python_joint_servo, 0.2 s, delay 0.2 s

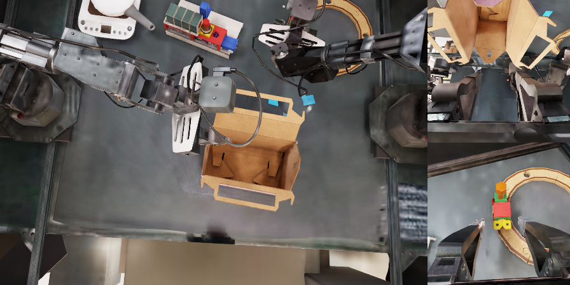R joints -11 18 29 -60 64 134, 230 -167 67, 76 -20 -62, -27 -96 -1, 48. L joints -13 -5 10 10 39 -18, -93 -1 279, -8 -72 -69, 100 -5 -7, 49. Camera -259 20 928, 20 0 -98, 6 -100 1
right.servo_j([-0.188, 0.319, 0.514, -1.045, 1.115, 2.337])
right.gripper.move(0.048)
left.servo_j([-0.234, -0.091, 0.181, 0.168, 0.684, -0.316])
left.gripper.move(0.049)

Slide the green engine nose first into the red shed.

right.servo_j([-0.255, 0.361, 0.521, -1.091, 1.057, 2.355])
right.gripper.move(0.049)
left.servo_j([-0.200, -0.182, 0.276, 0.163, 0.737, -0.610])
left.gripper.move(0.050)
